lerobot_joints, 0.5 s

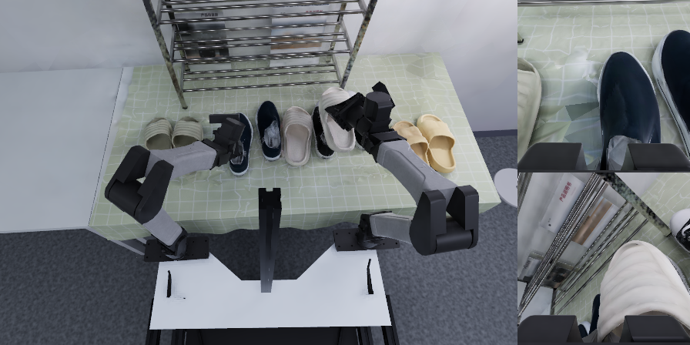R joints 6 68 41 5 -8 54, 370 -203 188, 90 23 -37, -17 -61 -78, 9. L joints -36 92 47 -3 -25 -25, 333 127 43, 73 -1 -68, -2 -100 -1, 8. Camera -190 43 879, 45 -1 -89, -5 -100 -1
{"right_j1.pos": 5.7, "right_j2.pos": 68.1, "right_j3.pos": 41.0, "right_j4.pos": 5.1, "right_j5.pos": -8.0, "right_j6.pos": 53.9, "right_grip.pos": 12, "left_j1.pos": -35.6, "left_j2.pos": 91.9, "left_j3.pos": 46.9, "left_j4.pos": -3.5, "left_j5.pos": -24.6, "left_j6.pos": -24.5, "left_grip.pos": 10}

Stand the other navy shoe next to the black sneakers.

{"right_j1.pos": 14.5, "right_j2.pos": 68.6, "right_j3.pos": 41.2, "right_j4.pos": 6.2, "right_j5.pos": 3.2, "right_j6.pos": 58.4, "right_grip.pos": 0, "left_j1.pos": -35.5, "left_j2.pos": 85.9, "left_j3.pos": 56.9, "left_j4.pos": -23.1, "left_j5.pos": -24.3, "left_j6.pos": -24.5, "left_grip.pos": 0}
